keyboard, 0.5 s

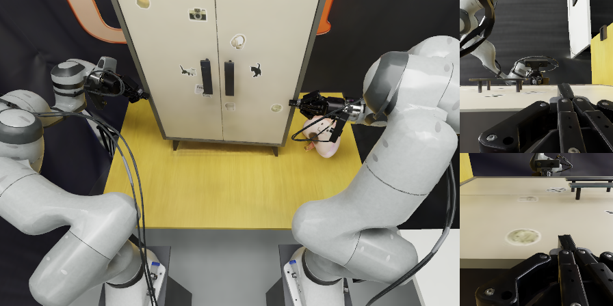R 212 727 668, -98 3 20, -2 -100 1, 0. L -315 730 710, 90 3 -43, -3 100 1, 0. Camera 1139, -1 85 53, 100 1 0

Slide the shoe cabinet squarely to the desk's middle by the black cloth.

R> x1 L> d4 r2 w7 q3
